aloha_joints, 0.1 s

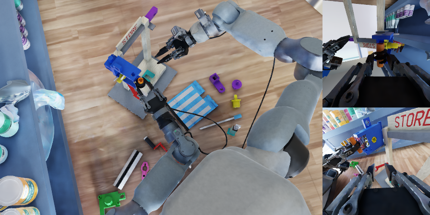R joints -41 26 -9 67 53 1 -69, 476 -315 330, 33 85 -42, 86 -45 -23, 30. L joints 40 -87 59 -81 162 11 73, 449 -193 365, 97 -23 8, 22 97 2, 34. Camera 116 44 1433, 19 -20 -96, -72 -69 0
[0.693, -1.518, 1.028, -1.406, 2.827, 0.184, 1.279, 0.33, -0.713, 0.446, -0.149, 1.174, 0.932, 0.023, -1.198, 0.30]

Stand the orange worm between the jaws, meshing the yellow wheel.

[0.638, -1.525, 1.088, -1.360, 2.797, 0.226, 1.316, 0.00, -0.713, 0.446, -0.149, 1.174, 0.932, 0.024, -1.198, 0.31]
